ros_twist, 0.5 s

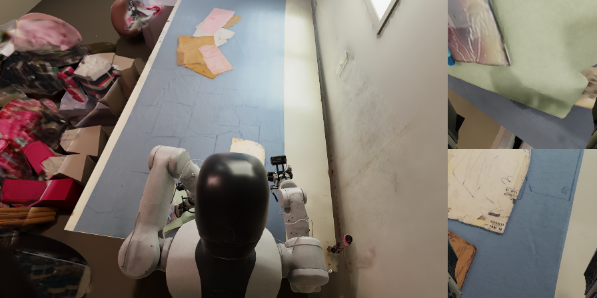R 462 -240 173, 83 12 -55, 17 -99 3, 120. L 276 203 27, -17 35 -92, 42 -82 -39, 120. Camera -111 -5 1241, 54 3 -84, 4 -100 0

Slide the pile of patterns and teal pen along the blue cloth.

right_twist: {linear: {x: 0.000, y: 0.000, z: 0.000}, angular: {x: 0.00, y: 0.00, z: 0.00}}
right_gripper: {position: 0.120}
left_twist: {linear: {x: 0.036, y: -0.029, z: 0.006}, angular: {x: 0.01, y: 0.00, z: 0.09}}
left_gripper: {position: 0.120}
